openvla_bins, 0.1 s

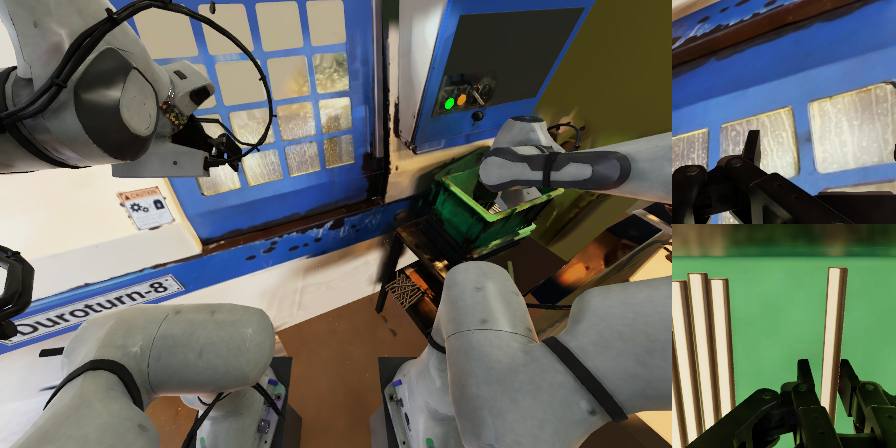R 452 -8 816, 1 70 71, -92 29 -28, 22. L -264 -121 534, 2 28 96, -100 1 2, 88. Camera 700, 0 -69 -72

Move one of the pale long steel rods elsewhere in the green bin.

128 126 126 128 128 128 62 128 128 128 128 128 128 255
